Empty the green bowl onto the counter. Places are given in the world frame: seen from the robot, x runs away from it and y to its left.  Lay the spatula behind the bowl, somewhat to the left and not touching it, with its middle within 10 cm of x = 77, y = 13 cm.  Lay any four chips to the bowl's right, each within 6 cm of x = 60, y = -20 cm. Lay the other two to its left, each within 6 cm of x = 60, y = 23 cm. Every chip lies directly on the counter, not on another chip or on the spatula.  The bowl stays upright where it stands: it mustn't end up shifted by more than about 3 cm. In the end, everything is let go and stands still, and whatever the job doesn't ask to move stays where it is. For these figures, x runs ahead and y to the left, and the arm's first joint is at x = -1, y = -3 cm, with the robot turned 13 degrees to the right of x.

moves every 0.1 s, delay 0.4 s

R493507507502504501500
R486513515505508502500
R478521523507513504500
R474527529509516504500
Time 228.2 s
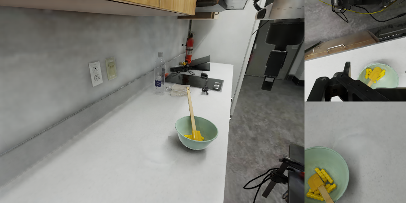C527 R586543353504600498436501423087e676454281

R476526528508516503500
R476527529509517502500
R474526530509517503500
R476524528509516503500
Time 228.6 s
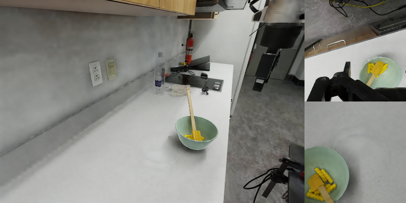C527 R581546356500600502431502427087e673453282

R475525529509516503500
R474525531510517503500
R475522529509516503500
R473523530509516504500
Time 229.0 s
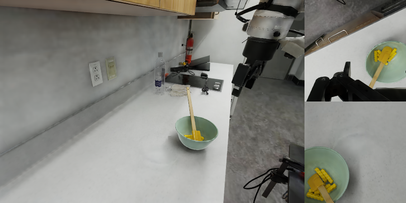C527 R574554364497599510421504439087e665451287

R471523532509517504500
R472521530508516504500
R470523531508516504500
R468524533508517505500
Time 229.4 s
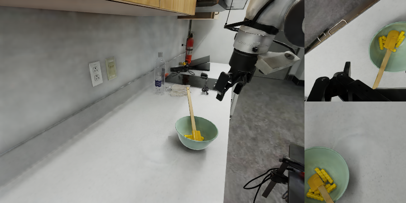C527 R567562372496598519412505453087e656450293

R470523531508516504500
R470523529507515505500
R472521527507514505500
R474517525506513504500
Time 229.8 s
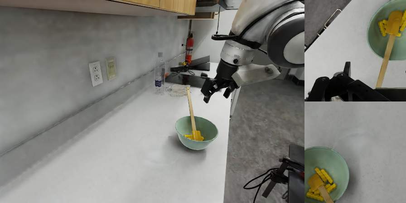C527 R561568379496596529406506467087e648451300

R477514522505511504500
R481510518504508503500
R484508515504507503500
R486506513504506502500
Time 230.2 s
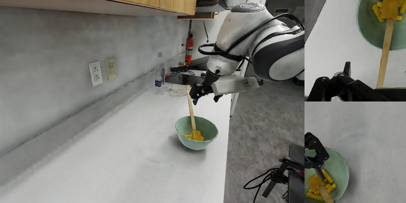C527 R554575387497593536402504481087e640453310

R488505512504506502500
R489504511503505502500
R490504510503505502500
R490504510503505501500
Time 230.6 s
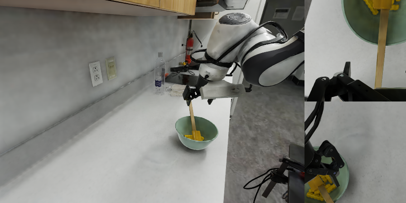C527 R550579391498592540401502489087e635455316

R491503509503504501500
R493502507503503500500
R496500506502502500500
R497499505
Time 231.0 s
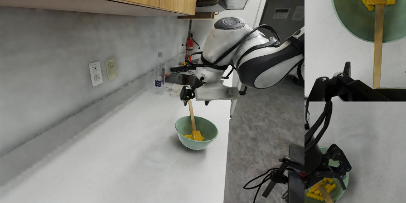C527 R547581393498591541400500493087e633457319

R498498504
R498498504
R499498503
R500499502
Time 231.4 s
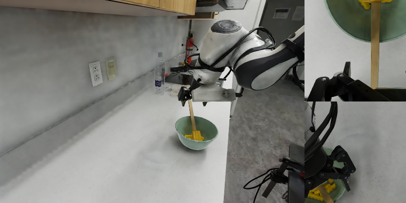C527 R546582394498591542400500495087e632458320

hold
hold
hold
hold
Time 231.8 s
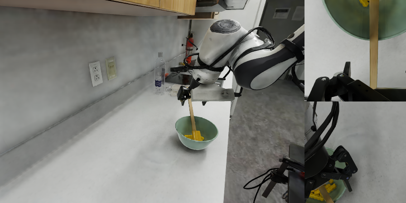C527 R545581395498590543400499496087e631458320

hold
R500508505501500500460
R499515510502499500460
R499517510501499500460
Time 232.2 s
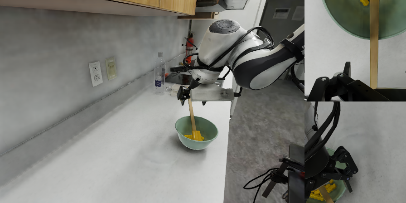C527 R545581395498590544400500496087e631458321

R497517508500499501462
R495513506499499502472
R493509504499499502481
R493506502500499503490
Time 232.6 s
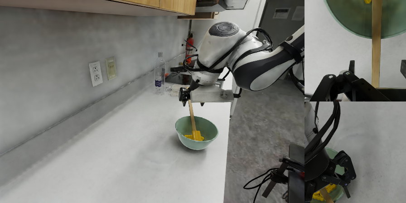C527 R546583397499589545400501496070e630458321

R494504501
R495504500500499503500
R495504500
R495503500499499502500
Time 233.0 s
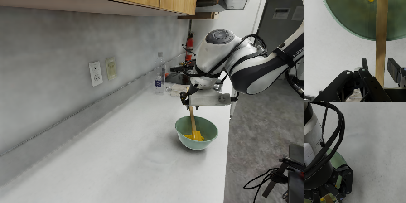C527 R547587399501589545400502497037e628460324

R495502499499498502500
R495501499499498502475
R496501499499498502475
R496501499499498502479
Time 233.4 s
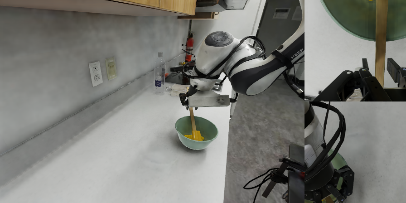C527 R546588400500589546400502497036e628461325

R497501499499499502488
hold
hold
hold
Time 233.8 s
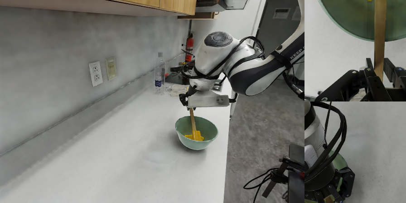C527 R546588400500589546400502497019e627461325

hold
hold
R501500499
R502500499
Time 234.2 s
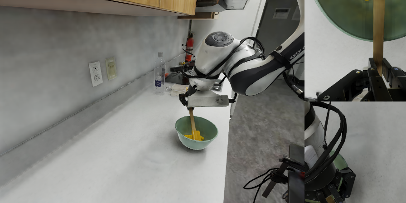C527 R545588400498589546400500496015e627461326

R502498499499499500486
R502496500
R502492502
R502489503
R502488503495501500490
R502487502491501500490
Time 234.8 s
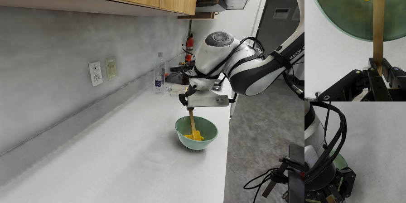C527 R545588400498589545400500495015e627461326

R501487501485500499490
R501487500481500498490
R501488499478500497490
R499490498477500497490
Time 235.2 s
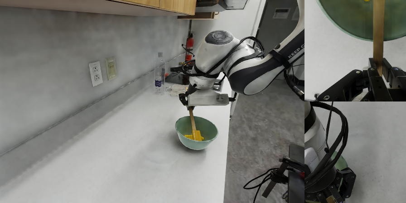C527 R545588400498591542400500495015e628461326

R495493496475499498490
R493496496474499498490
R479499489478502499490
R466501483482505499490
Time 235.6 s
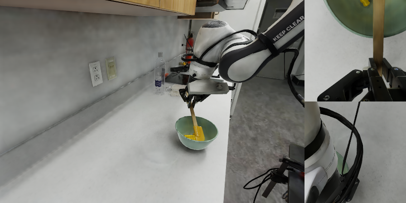C527 R545585400498597525400499496015e629461328

R462502479486506499490
R460503476489507499490
R462503477491508499490
R466502479492508499490
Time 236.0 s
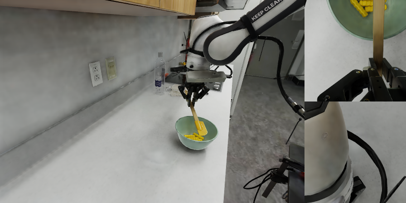C527 R544584399499600503400499498015e629464332

R471500482493508499490
R477499486494507498490
R482497488495507498490
R484497489495506498490
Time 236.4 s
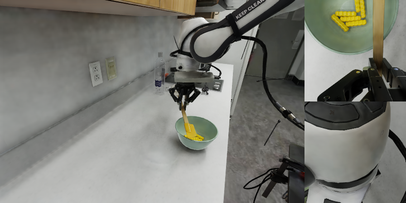C527 R533586393498600494400498501015e624468337

R486496489495506498490
R488496489495505498490
R489496490496505498490
R489496490496505498490
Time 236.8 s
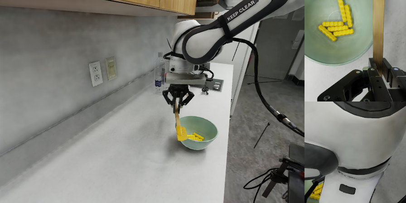C527 R527588390498600491400498505015e621471338

R489496489496505498490
R491495490496505498490
R494495492497504498490
R496494494497504498490
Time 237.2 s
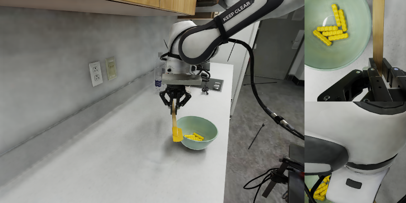C527 R524588388497599489400498507015e619473339

R498494494497503498490
R498494494497503498490
R499494494497503498490
R498494495498503498490
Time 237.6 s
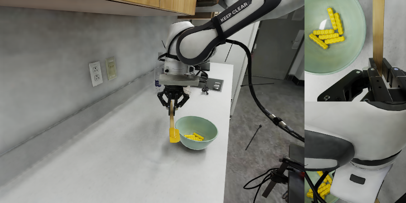C527 R522589387497599488400498509015e618474340

R498496497
R499498498
hold
hold
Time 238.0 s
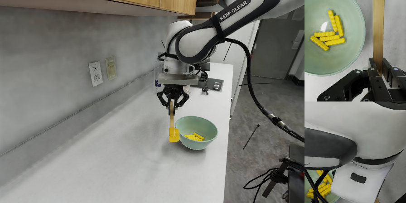C527 R522588387498599487401499510015e618474340

hold
hold
hold
hold
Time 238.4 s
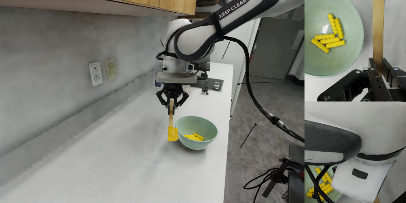C527 R521587386499599486401500512015e617474339

R488505493500501501490
R476510486500503501490
R476510486500503501490
R468514483500504501490
R465516483501505501490
R460518482501506501490
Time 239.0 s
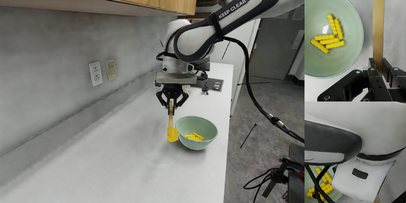C527 R521588385499599486401501512015e617475340

R466516488502505501490
R464516489503505501490
R463517489503506501490
R459518488503507501490
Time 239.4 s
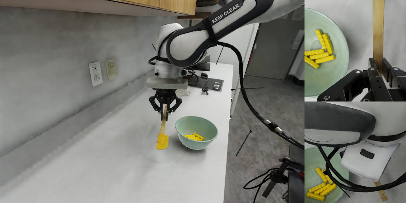C527 R513591378499599484401501517015e612478339

R466516491503505501490
R464517491503504501490
R463518490504504501490
R459519489504504501490
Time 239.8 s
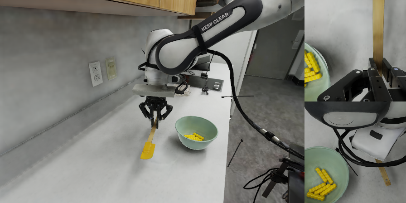C527 R503595371498599483403502522015e606483339

R466516491504503500490
R465517490504503500490
R464517490503503500490
R464517490503503500490
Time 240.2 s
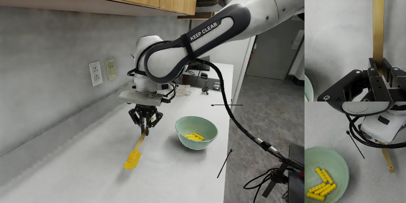C527 R493599365497599483404501527015e600489337

R468515492503503499490
R472516495503502499490
R477515498503502499490
R481513501503502500490
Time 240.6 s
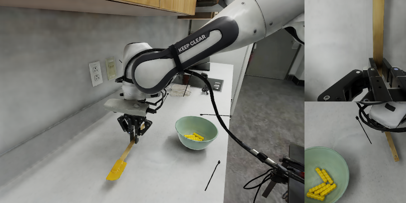C527 R483603359495599484405500531015e593497335

R484512502503502500490
R487510503504501499490
R489508503504501499490
R492508504504501499490
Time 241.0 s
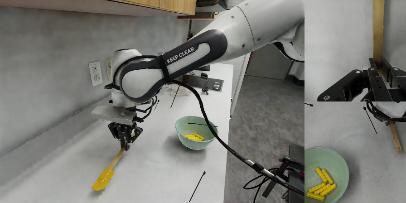C527 R475607354495599484406501533015e588505332

R495509505503500499490
R497510507503500499490
R499509508503500500490
R499507507503500500490
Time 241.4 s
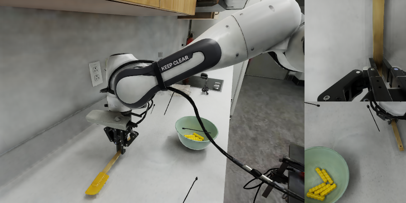C527 R472610353495599484406501535015e585511331

R499504507504500500490
R498502507504499500490
R498501507504499500490
R498501506504499500490
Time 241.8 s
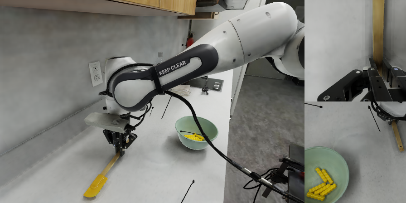C527 R471612353495599484406501535015e585513331

R499502505
R499502503502500500516
R499501502501500500516
R499501501500501501516
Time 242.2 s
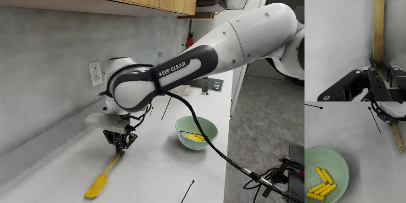C527 R471613354495599485406501535015e584514331

R499501501500500501507
hold
hold
hold
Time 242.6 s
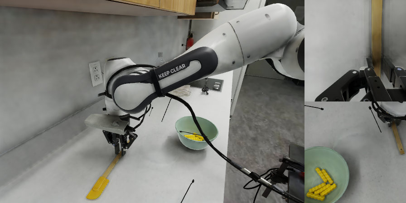C527 R471613354496599487406501535027e584514330

hold
hold
hold
hold
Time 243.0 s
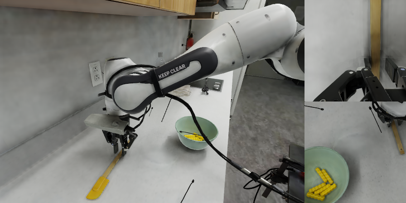C527 R470613355495599487406500535031e584514330

hold
R502500499
R502500499
R502499499
R502499500
R501498500
R501497499
R501497499
